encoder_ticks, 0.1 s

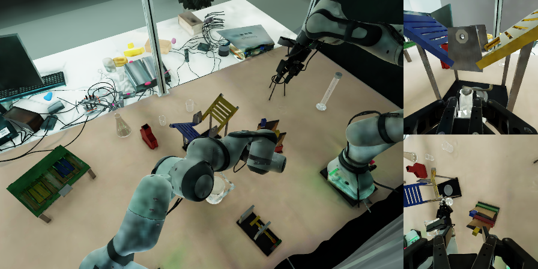R joints -19 -28 22 -134 36 103 -7, 406 -372 377, -1 42 -91, -5 -91 -42, 61. L joints -52 62 -35 -80 94 79 -135, 406 -41 103, 85 39 -36, 41 -91 -4, 23. Camera -189 381 1154, 52 -29 -80, -49 -87 0
1831,1730,2295,523,2458,3224,1963,61,1456,2749,1647,1141,3118,2945,507,23

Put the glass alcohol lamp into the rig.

1831,1730,2295,523,2458,3224,1963,62,1451,2750,1655,1136,3140,2961,492,0
